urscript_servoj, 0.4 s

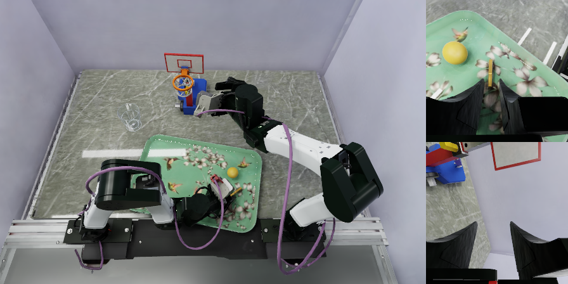R joints 33 80 48 20 8 -71, 398 -99 253, 87 44 -20, 31 -18 93, 56. L joints -85 119 33 70 -29 -9, 118 -116 26, 56 -79 -24, -81 -58 3, 24. Camera -197 -38 878, 53 -2 -85, -1 -100 1
servoj([0.5846, 1.3984, 0.8401, 0.3576, 0.1338, -1.2337]) # right
rq_move(91) # right
servoj([-1.4910, 2.0732, 0.5762, 1.2274, -0.5006, -0.1627]) # left
rq_move(185) # left

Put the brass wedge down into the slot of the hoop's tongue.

rq_move(90) # right
servoj([-1.4693, 2.0960, 0.5970, 1.2359, -0.4641, -0.1306]) # left
